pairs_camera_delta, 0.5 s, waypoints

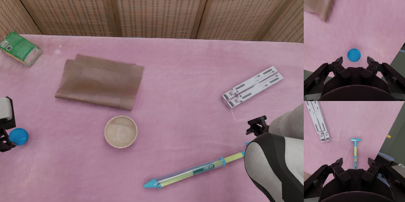R 310 137 670, -2 37 93, 32 88 -34, 85. L -479 109 774, -2 38 92, 34 87 -35, 84. Camera 863, 2 -37 -93

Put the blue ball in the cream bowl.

R: position x=+0 y=+0 z=+0 grip=+1 | L: position x=-7 y=+21 z=+53 rotation rx=+0.3 ry=+0.0 rz=+0.0 grip=-1
